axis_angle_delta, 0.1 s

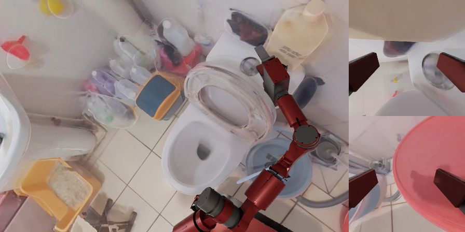R 388 -423 270, 78 0 -62, -32 -86 -40, 92. L 829 374 722, 64 70 -32, -18 -28 -94, 92. Camera 535 352 1466, -1 26 -97, 46 -86 -23

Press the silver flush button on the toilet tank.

right rotation: 0.04 -1.00 -0.03 0.1
left position: 0.0 0.0 -0.3; rotation: -0.43 0.89 -0.15 0.7
